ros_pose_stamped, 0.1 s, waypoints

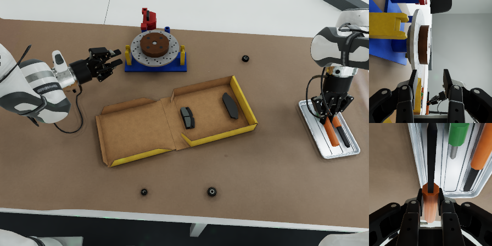R 454 -480 80, -49 -8 -87, 17 -98 -1, 23. L 637 241 126, 61 -79 -8, 6 -5 100, 42. Camera -9 7 837, 49 -1 -87, 4 -100 4
right_pose: {position: {x: 0.4536, y: -0.4800, z: 0.0802}, orientation: {x: 0.963, y: 0.085, z: -0.257, w: 0.020}}
right_gripper: {position: 0.0226}
left_pose: {position: {x: 0.6368, y: 0.2411, z: 0.1257}, orientation: {x: 0.693, y: 0.242, z: 0.215, w: 0.644}}
left_gripper: {position: 0.0417}

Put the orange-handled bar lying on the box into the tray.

right_pose: {position: {x: 0.4550, y: -0.4916, z: 0.0463}, orientation: {x: 0.960, y: 0.108, z: -0.257, w: 0.030}}
right_gripper: {position: 0.0000}
left_pose: {position: {x: 0.6454, y: 0.2308, z: 0.1006}, orientation: {x: 0.692, y: 0.238, z: 0.225, w: 0.643}}
left_gripper: {position: 0.0420}
